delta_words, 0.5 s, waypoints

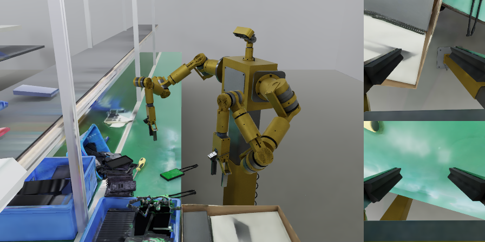R -186 839 1961, 7 100 -5, -32 6 94, 91. L 163 750 1271, -2 100 2, -34 -2 94, 91. Camera 934, 0 34 94, 100 0 0

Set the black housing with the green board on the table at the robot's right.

R right 99 down 59 near 199 tipnear 3 ccw 9 tipleft 11 L right 0 tipaway 0
